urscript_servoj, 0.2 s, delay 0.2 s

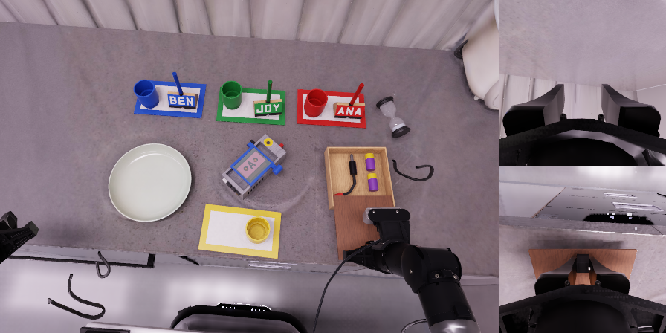R joints 0 74 -44 3 54 -5, 238 -292 50, 19 1 -98, -6 100 0, 16. L joints 28 50 -46 0 41 0, 232 424 191, 68 36 -64, -47 88 0, 39. Camera 152 -26 762, 35 1 -94, 5 -100 1
servoj([0.0084, 1.2909, -0.7737, 0.0451, 0.9489, -0.0848]) # right
rq_move(208) # right
servoj([0.4912, 0.8697, -0.7952, -0.0042, 0.7131, -0.0004]) # left
rq_move(138) # left

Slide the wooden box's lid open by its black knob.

servoj([-0.0024, 1.2471, -0.7376, 0.0440, 0.9839, -0.1044]) # right
rq_move(255) # right
rq_move(135) # left
